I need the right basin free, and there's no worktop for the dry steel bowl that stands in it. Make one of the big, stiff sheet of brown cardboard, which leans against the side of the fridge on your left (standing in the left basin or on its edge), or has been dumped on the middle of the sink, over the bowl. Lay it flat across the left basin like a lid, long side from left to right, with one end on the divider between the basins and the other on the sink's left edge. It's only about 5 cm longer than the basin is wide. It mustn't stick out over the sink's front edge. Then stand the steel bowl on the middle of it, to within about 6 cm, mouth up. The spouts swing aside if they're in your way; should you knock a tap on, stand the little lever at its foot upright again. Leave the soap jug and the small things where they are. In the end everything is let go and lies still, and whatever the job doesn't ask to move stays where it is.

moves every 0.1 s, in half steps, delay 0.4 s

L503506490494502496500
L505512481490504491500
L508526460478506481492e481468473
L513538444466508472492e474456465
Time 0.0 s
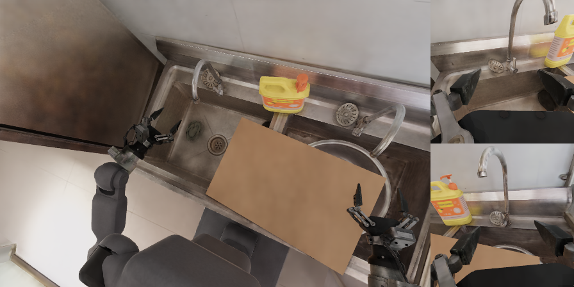C571 R563672244512529595599501487089e512679096 L409673308557529577580502441088e339678168

L512548437461510470487
L513548435460510468491
L512548436460510468488e478454470
L513548435458510469492e462440478
L514556430454512475488
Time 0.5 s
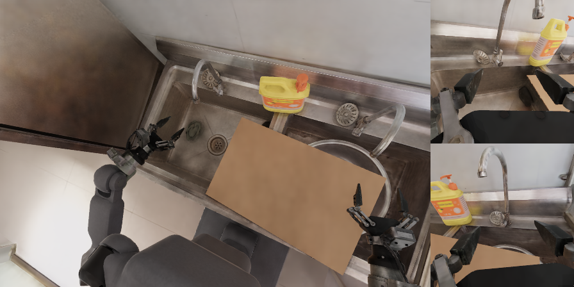C571 R563672244512529595599501487089e512679096 L413678299566532568575477438081e336673164

L518554429455512477492
L520548430453512479490e447430514
L521550427452514480493e429408534
L521554426450516487490
L519554426449516490493
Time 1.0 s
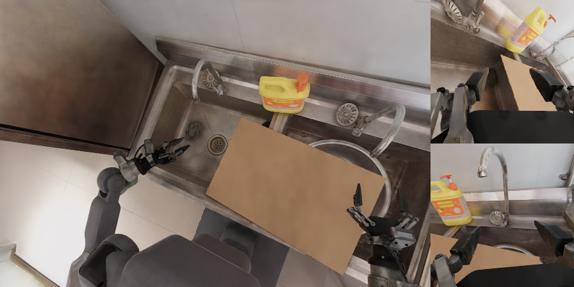C571 R563672244512529595599501487089e512679096 L419689279583533546555433449063e330662160

L520546430450516492491e439412588
L521548432450516492494e447416602
L517544440459516494494
L511538451466512496500
L507524469477506496500e485460568
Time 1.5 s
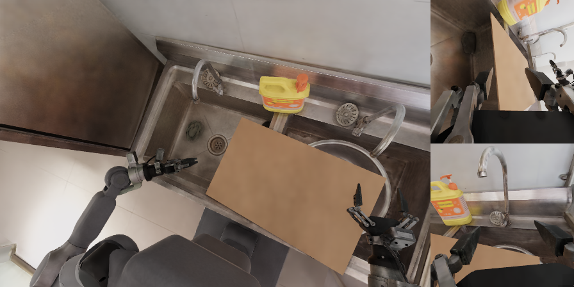C571 R563672244512529595599501487089e512679096 L426698261592534520538410478051e317645171

L505516479487504499500e488456563
L501512485492504501500
L500506494
hold
hold
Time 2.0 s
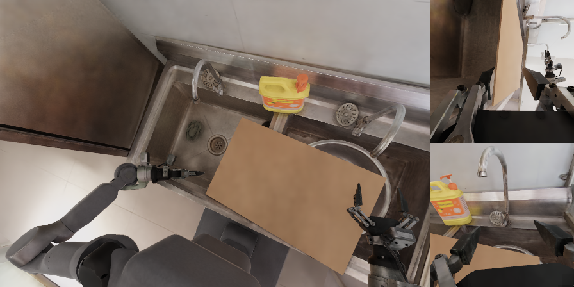C571 R563672244512529595599501487089e512679096 L429704251595532503532405498046e310633188

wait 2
L509512495500502506500
L518524491501504513500
L535526484501506515500e497468565
L544524481501506515500e500460584
L547516467498506507500
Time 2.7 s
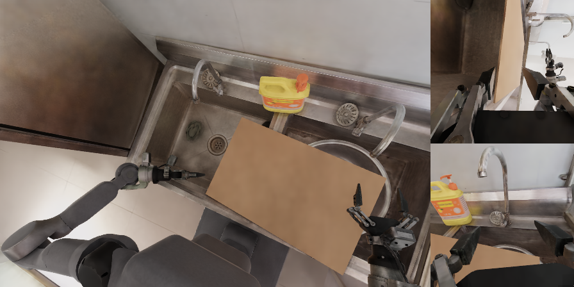C571 R563672244512529595599501487089e512679096 L429707250594535501535406500046e310629196

L548502464
L531480469499490487492
L517456472501478474492
L505458468499470470489e495510410
L506460466502468471493e500508412
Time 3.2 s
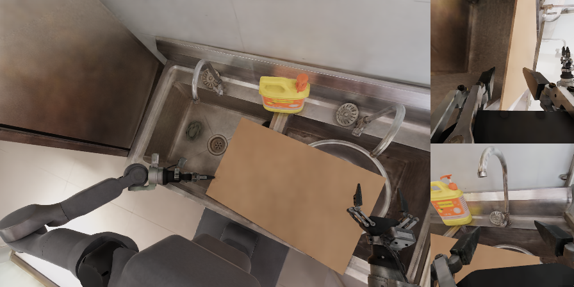C571 R563672244512529595599501487089e512679096 L438712247590543499543410498046e310624206

L515472456503464473491
L526478449501462476493
L541486452501466485493
L551492461501470491495
L558492467502474493495
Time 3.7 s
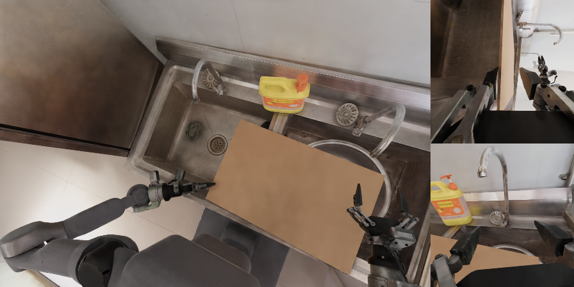C571 R563672244512529595599501487089e512679096 L441703240595520525520402503033e310628189

L557494470500474494500
L545494478498480494500
L532494483499488496500
L516496496502494499500
L506496500
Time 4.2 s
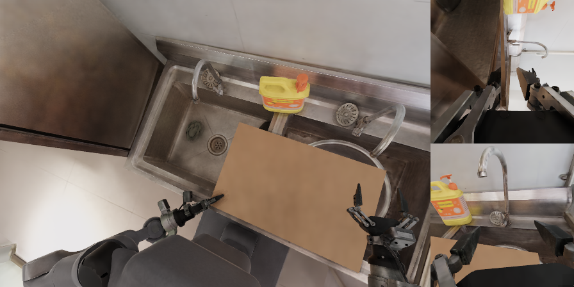C571 R563672244512529595599501487089e512679096 L451702231587513548513401505025e316638168

hold
hold
hold
L501498502500500500476
L501498502500500500476
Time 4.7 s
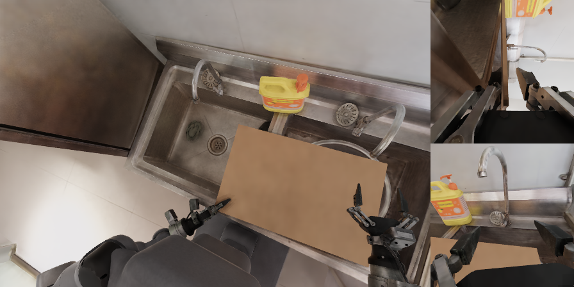C571 R563672244512529595599501487089e512679096 L456702229583512554510401506024e321644159

L501498502500500500484
L501496502501500497492
L500496500501500497492
L500500500500500500492
L485498501499500498492
L475494503500498494492
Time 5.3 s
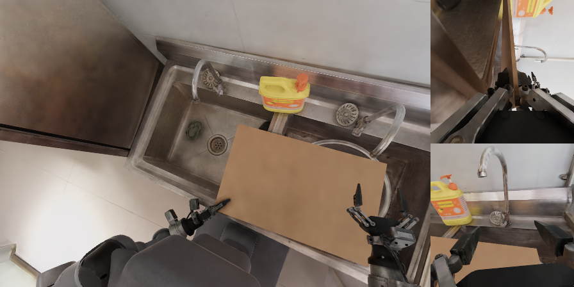C571 R563672244512529595599501487089e512679096 L457702229583512554511401506008e321644159

L445492506502498489492
L417492508501498485492
L391500512500496494492
L380504512
L376506511499496503492
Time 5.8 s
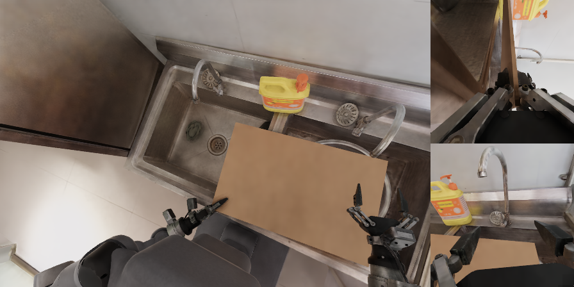C571 R563672244512529595599501487089e512679096 L453699230583508555506400506008e320641160

L374506512e493426505
L371510511499496503492e500436494
L368512512500494504492
L370518507500496506492
L371522505500498506492
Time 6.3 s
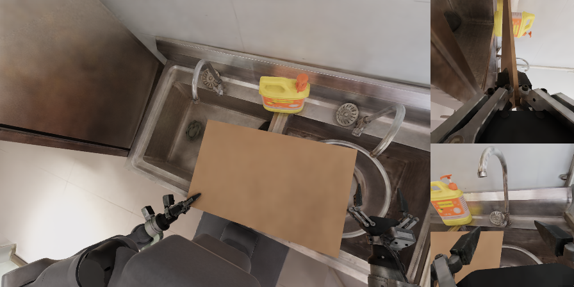C571 R563672244512529595599501487089e512679096 L426697234581502558499400506008e314624167

L369526505500496506492e511492472
L368528504500496506492e515506460
L386532505501494504492
L409534507
L442538505e506540487
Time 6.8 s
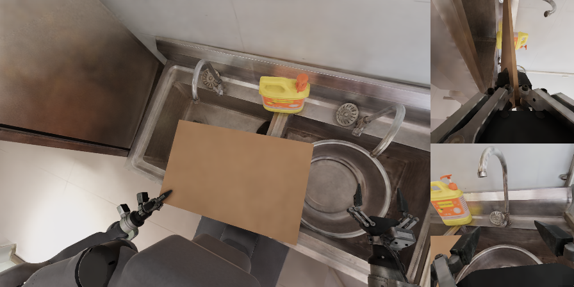C571 R563672244512529595599501487089e512679096 L392700236579504561500400506008e314614166

L463542504e509548479
L478530504
L484522504
L492512501501500502526
L496506500501500502526e505508490
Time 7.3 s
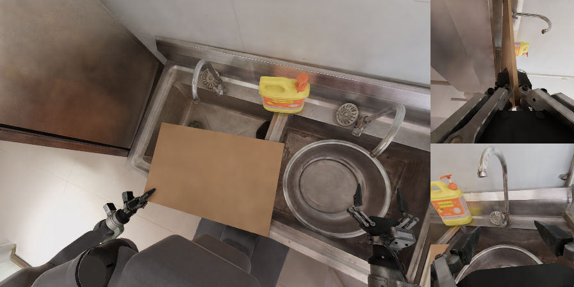C571 R563672244512529595599501487089e512679096 L373708237578504562501400505008e316619162

L497502499501500502522e505506490
L496502501500500500508
hold
hold
hold
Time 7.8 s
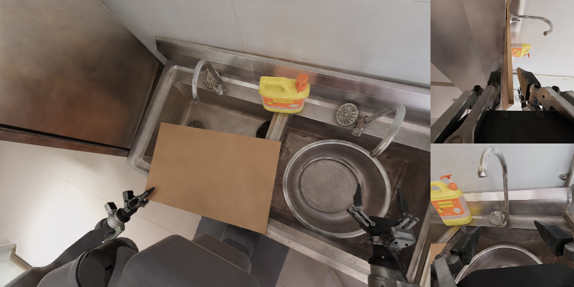C571 R563672244512529595599501487089e512679096 L371710237578505563502400505031e317624160

hold
L499502485500494500500
L499504475500488500500
L513506463500482500500
L528504461502480499500e546506424
L548500469502484499500e548508426
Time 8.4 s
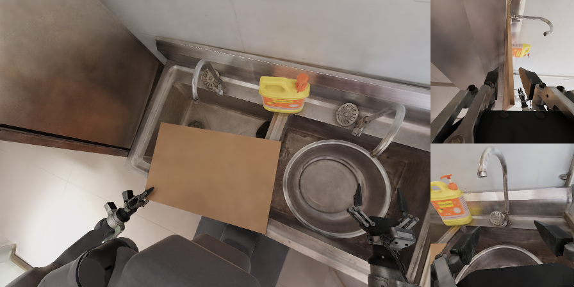C571 R563672244512529595599501487089e512679096 L370711237577505564502400504033e318624157

L560498483502488499500
L552492497501494497500
L537494496501496497500
L519496499e516506481
L508498499e511504485
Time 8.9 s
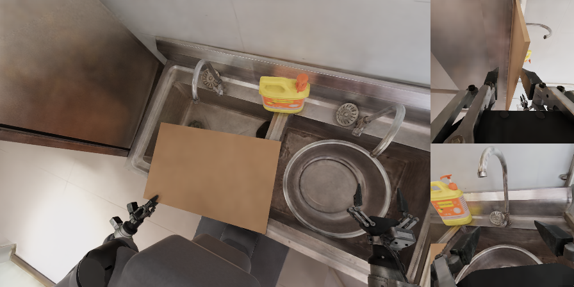C571 R563672244512529595599501487089e512679096 L376713229568505573503400504033e325625145

L500496504
L501496504
L501498502
hold
hold
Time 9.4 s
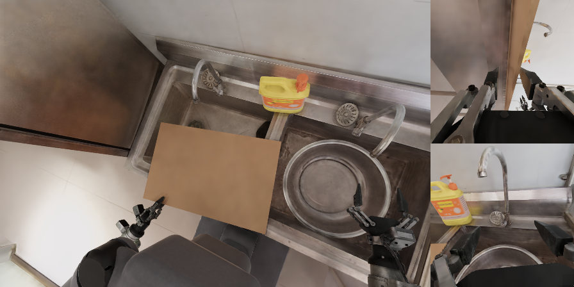C571 R563672244512529595599501487089e512679096 L382712228566504575502400504033e329626140

hold
L500500500500500500467
L500500500500500500467
L500500500500500500477
L500500500500500500495
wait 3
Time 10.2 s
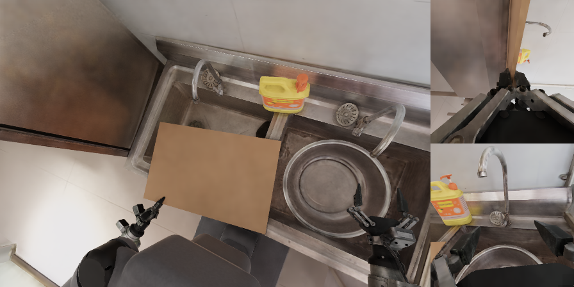C571 R563672244512529595599501487089e512679096 L383711229566503575501400503004e329626140

L500494504
L497484510
L494458524496502500497
L493434537495504498497
L491432566495508498497
L488444586494512500497e476470533
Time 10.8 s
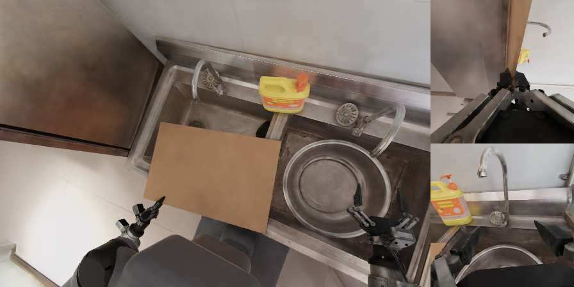C571 R563672244512529595599501487089e512679096 L382711230566504575502400504004e328623141

L487454599496514501497e470486544
L484460603496512501497
L481474602494512502497
L477482597494512502497
L474492583497510503497
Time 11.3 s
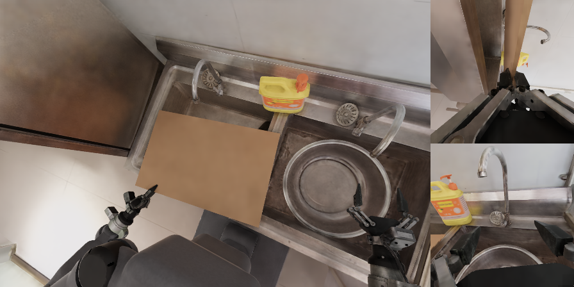C571 R563672244512529595599501487089e512679096 L378699247570510570503401511004e323615149

L475496570497508503497e469492576
L481498546e477484562
L489500528
L494500511
L498496505
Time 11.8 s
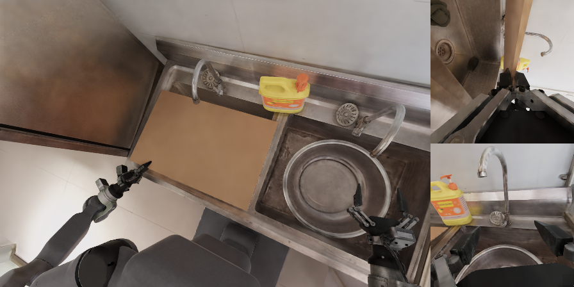C571 R563672244512529595599501487089e512679096 L373696269576515563506401515004e315615163

L498496501
L498496501
L500496500
L500496500
hold
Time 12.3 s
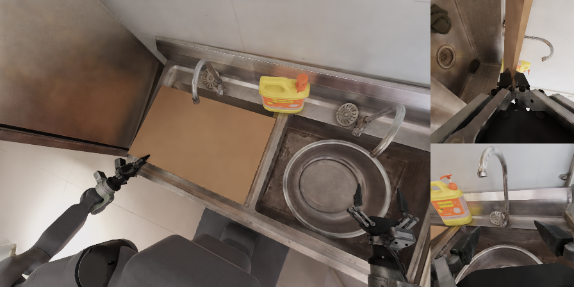C571 R563672244512529595599501487089e512679096 L372696272577516562507402516004e313614170

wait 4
L502512499
L503524497498502501497
L506526498
L504522499e491502531
L503508501502502499521e493494526
L502500499500502500521
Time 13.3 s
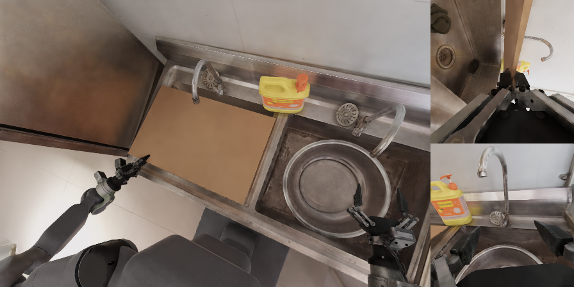C571 R563672244512529595599501487089e512679096 L372697272577516562507402516004e312614171

L499504498491500505520
L500508500484500508509
L502510499474500510509
L504516499466500513507
L504518494465502516510
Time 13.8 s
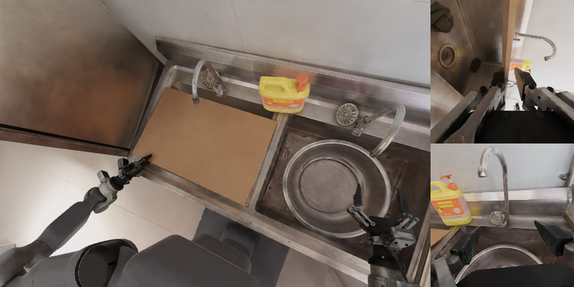C571 R563672244512529595599501487089e512679096 L372701272577518561508402519023e311613176

L503518492465502516507e507482480
L500522483468502512500e508496471
L497520482474502510500
L492518473482502509492
L489516461488502507492e506474498
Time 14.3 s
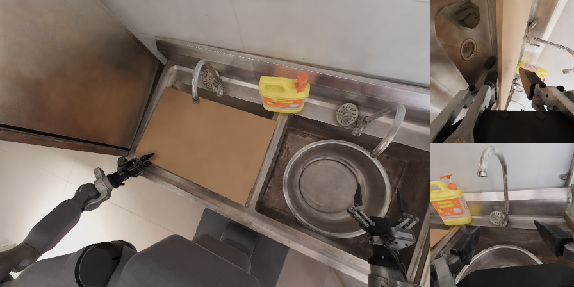C571 R563672244512529595599501487089e512679096 L372706271574541554517412544034e312605175

L487506462491500504493
L490494468
L495492481
L498498490
hold
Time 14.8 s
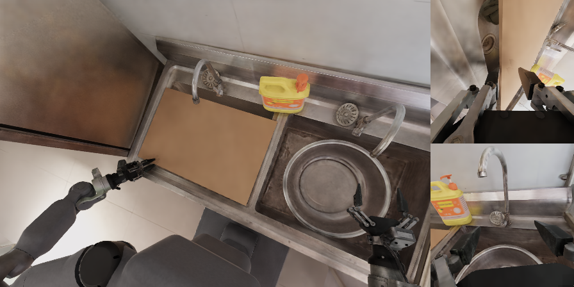C571 R563672244512529595599501487089e512679096 L370710265571555544523423559030e314601173

hold
hold
hold
hold
hold
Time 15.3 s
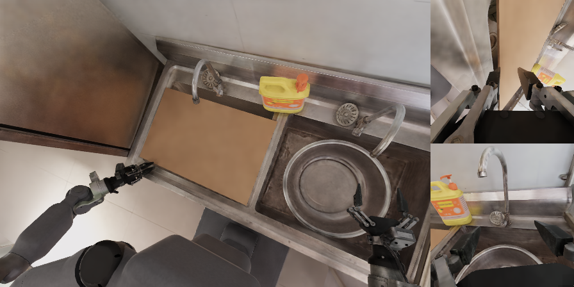C571 R563672244512529595599501487089e512679096 L369709262570556544523423560029e315598171

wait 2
R500498500 L512490498500500500500
R500496500 L525480497
R501490502504500499500e518474480 L564462494503504501500
R501484502506500500500e520468475 L596450493504510505500e518508446
R496490501504498499500 L629448491509522507500e512524453
R499488503506500498500 L645452498515528511500
R501484502506500500500e511480485 L652458495516532513500
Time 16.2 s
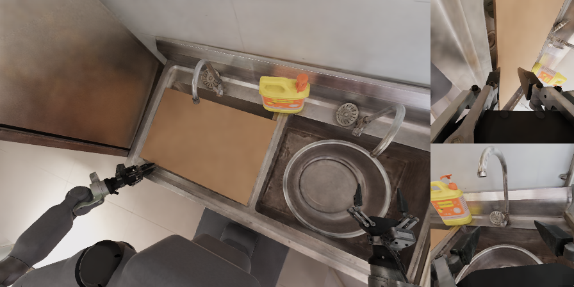C571 R563671245512528595599501487089e513679096 L372707261569557544525424560029e316597169

R501484502506500500500e517474483 L657458489516534513500e482554520
R500488500504500499500 L655464490517536515500e472578543
R500488500504500499500 L656464498518536514500
R501482502506500500500 L655480500517540515500
R499482503508500499500e507486491 L653494501515542518500e475562720
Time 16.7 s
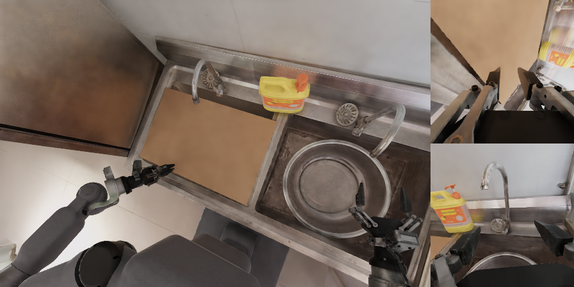C571 R563666245512522597599501487089e515674093 L402699258570563535545424547029e316601167

R501482502508500499500e509484490 L648506507518542519500e511548762
R498490501 L647510510519544521500
R501486502504500499500 L642520512518544523506
R501482504507500497500 L638520520519544523506
R500482504508500499500 L640520523519544523507
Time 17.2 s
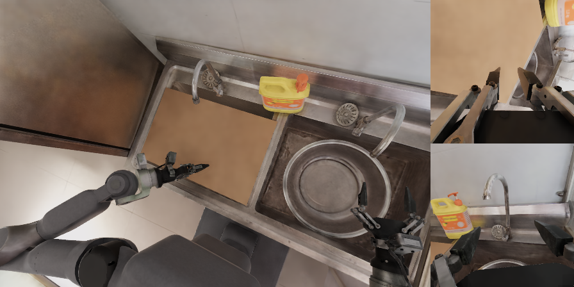C571 R563662246513516598599501487089e517672091 L439697258567571521569430518029e312616202

R499486503506500500500 L639520528519542523500
R501484502506500500500 L640518530519540523505
R501482502506500500500 L640520530519540523500
R501482502506500500500 L643518533521540522505
R501482502506500500500 L644520534519538523500e693504539
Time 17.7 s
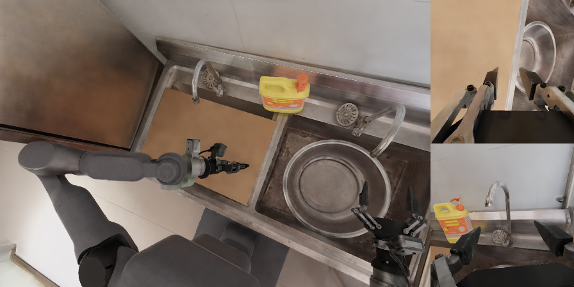C571 R563658247513511599599500487089e517672091 L477703260556583507581448473036e347615265

R501482502506500500500 L633536539519536521505e675524516
R501482502506500500500 L625556542516532520500
R501482502508500499500 L577590545512522515500
R501482502508500499500 L543608550508514510500
R501488502 L504610544504506509500
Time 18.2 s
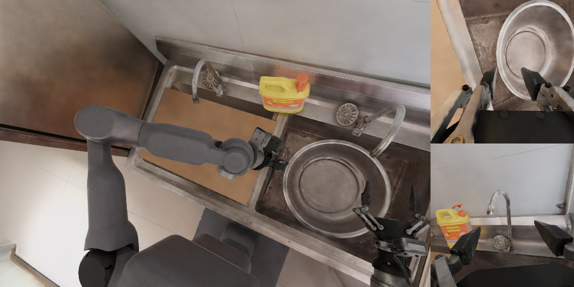C571 R563654247513506599599500487089e516673092 L507709263540591503573470439041e390613283

R501490502504500500500 L503588531502504506500
R501492502 L498558522
R501496502 L497538514501502502500
L500516506e514490497
L501506502e514486497
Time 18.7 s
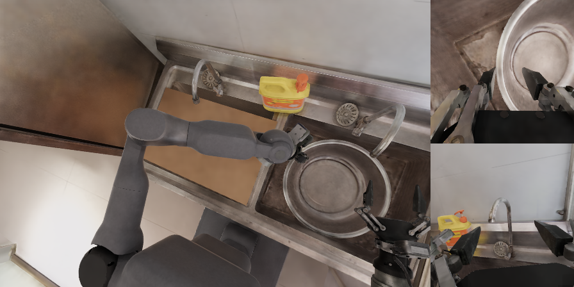C571 R563650248512500599599500488089e516674093 L521733273532595505563483425043e415623281

L502498506
L502498506
L503498503
hold
hold
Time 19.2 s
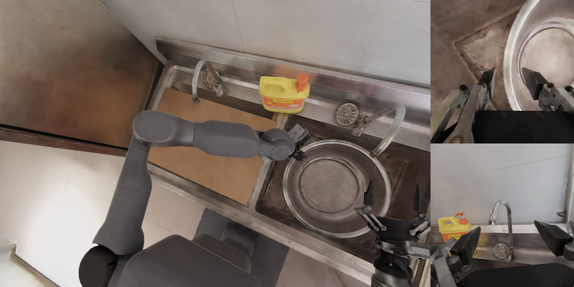C571 R563649248512500599599501488089e516675093 L521738274531595504563483424043e417624281

hold
hold
hold
L501518497
L502536495
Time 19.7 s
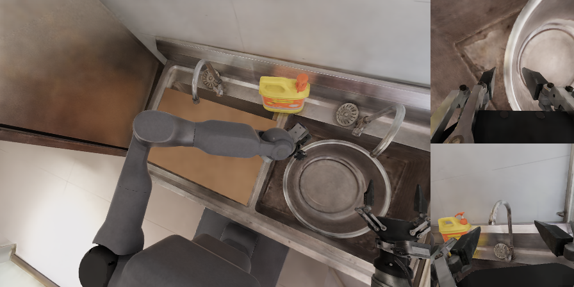C571 R563649248512500599599501488089e516675093 L521738275531595505563483424043e418625280

L505558492
L512568493e535530486
L516570498e540530482
L515568505
L509552507
L506536504
L503518503501500502460
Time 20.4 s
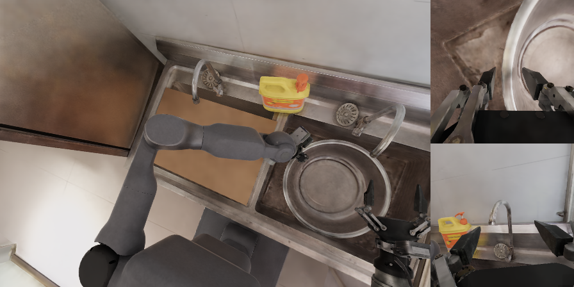C571 R563649248512500599599501488089e516675093 L524748273531595504562483424043e422629279

L498508501501500502460
L496504501500500500466
L491508504501500502472
L491508504501500502472
L491508504501500502472
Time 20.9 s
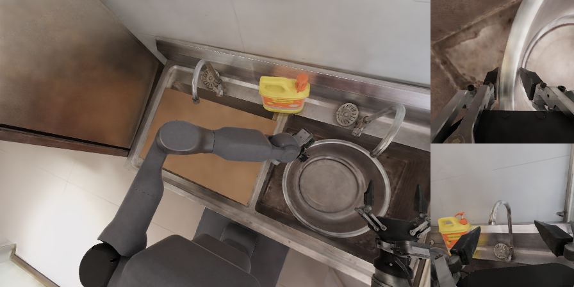C571 R563649248512500599599501488089e516675093 L527757274531595504563483424028e427635276

L493494503
L496482500497498499490
L501450497491496493490
L509424495487494488474e467454519
L513408491482492481478e452452521
L516406485476490477483
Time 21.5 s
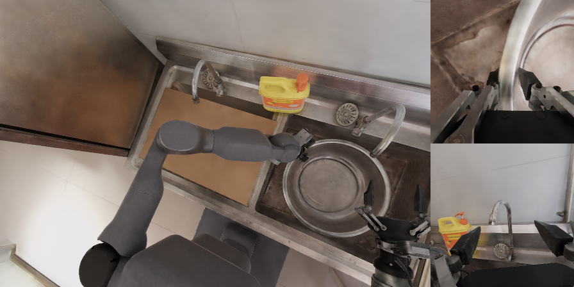C571 R563649248512500599599501488089e516675093 L527756274532595504563482424027e426634276

L505432481470488477488
L508448471466488479488
L505466457460488481488
L505474453460488481490
L492460452466488485490
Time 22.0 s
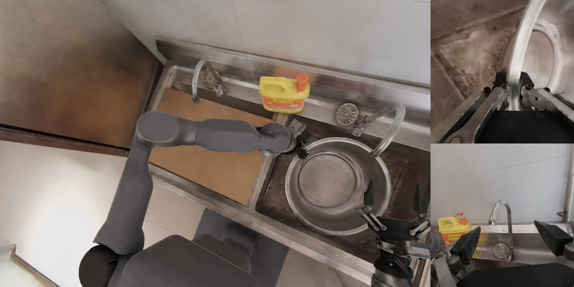C571 R563649248512500599599501488089e516675093 L528737272545589490565460435013e414628281

L482442447473490487490e446484506
L480416448486494491490e445460508
L475406452498496494490
L473398468504496494490
L472392477507496491490
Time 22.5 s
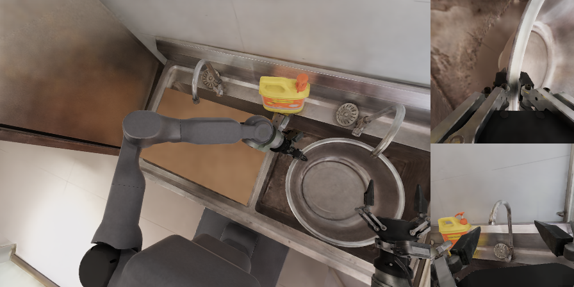C571 R563649248512500599599501488089e516675093 L525730262557577472565437458013e400629282

L472396489509496490490
L471402492509498490490e430478491
L480424488506500493490e445500491
L493442488502500493490
L503466486
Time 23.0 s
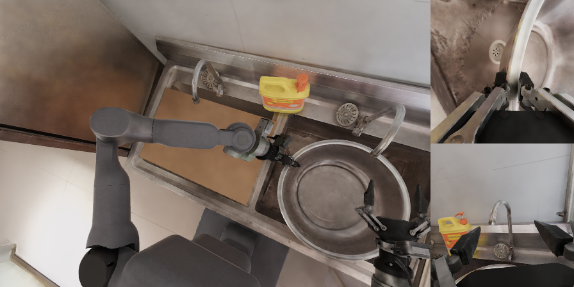C571 R563649248512500599599501488089e516675093 L516710258561577479566437459013e386620283

L505480492
L507484497
L507484497
L507484497
L507484497
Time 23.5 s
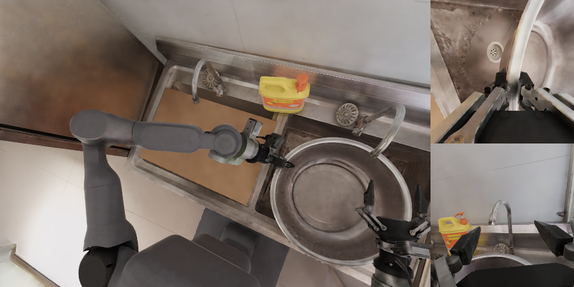C571 R563649248512500599599501488089e516675093 L512701257562576482565437458013e377618281

L507488495
L505494496
L502496499
hold
hold
hold
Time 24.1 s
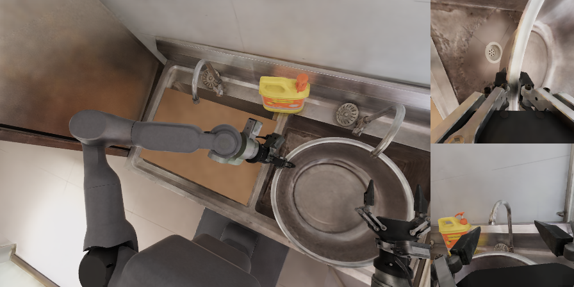C571 R563649248512500599599501488089e516675093 L512700257563575482564436458013e377617281

hold
L488494502503496501490
L476490505503492503490
L446478510506486504490
L421468511508480503490e414504471
L392470509507472502490e378514451
L382478499503468497490
